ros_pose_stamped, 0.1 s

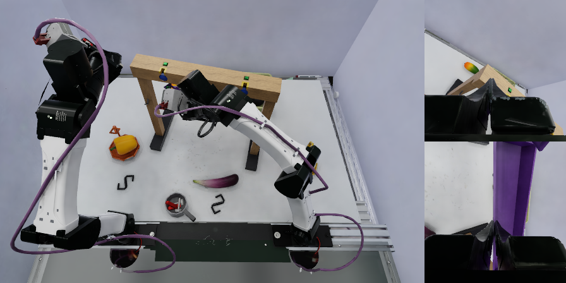R 338 44 287, 60 33 -73, 79 -17 58, 3. L 345 263 492, 99 5 -14, 13 -76 63, 0. Camera -172 21 944, 51 -1 -86, 0 -100 1
right_pose: {position: {x: 0.3380, y: 0.0443, z: 0.2870}, orientation: {x: 0.674, y: 0.639, z: 0.358, w: 0.094}}
right_gripper: {position: 0.0032}
left_pose: {position: {x: 0.3453, y: 0.2626, z: 0.4925}, orientation: {x: 0.703, y: 0.275, z: 0.623, w: 0.205}}
left_gripper: {position: 0.0000}

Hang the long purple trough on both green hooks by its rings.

right_pose: {position: {x: 0.3357, y: 0.0435, z: 0.2896}, orientation: {x: 0.674, y: 0.639, z: 0.360, w: 0.093}}
right_gripper: {position: 0.0137}
left_pose: {position: {x: 0.3454, y: 0.2625, z: 0.4924}, orientation: {x: 0.703, y: 0.276, z: 0.623, w: 0.206}}
left_gripper: {position: 0.0408}
